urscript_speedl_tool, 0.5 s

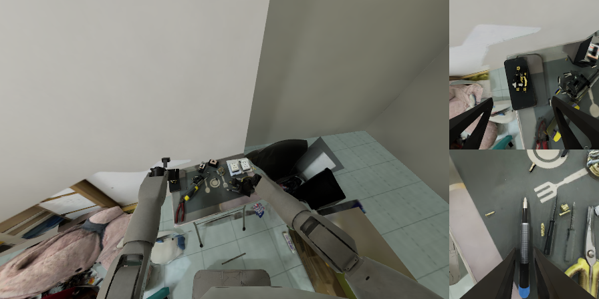R 105 955 430, -47 88 10, 20 0 98, 26. L -335 840 483, -5 88 48, 100 0 10, 89. Base. Camera 970, 1 77 64, 100 -1 0

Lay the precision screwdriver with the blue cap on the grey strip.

speedl(in_tool([0.007, 0.003, -0.001, 0.00, 0.00, 0.00]), a=5) # right
rq_move(212) # right
speedl(in_tool([0.000, 0.000, 0.000, 0.00, 0.00, 0.00]), a=5) # left
rq_move(0) # left
set_base([0.000, 0.000, 0.000])
